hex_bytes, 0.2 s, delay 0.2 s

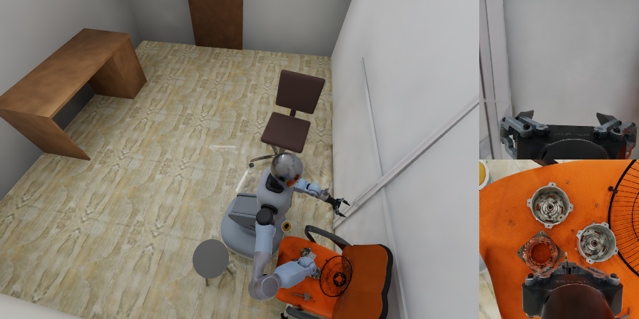R 440 1690 239, 19 98 7, 79 -11 -60, 3. L 807 1591 611, 83 23 -50, -51 -1 -86, 103. Camera 1760, 0 83 56, 100 0 0

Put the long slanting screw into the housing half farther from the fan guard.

95176580F8567C088DFFF800800800800800800000
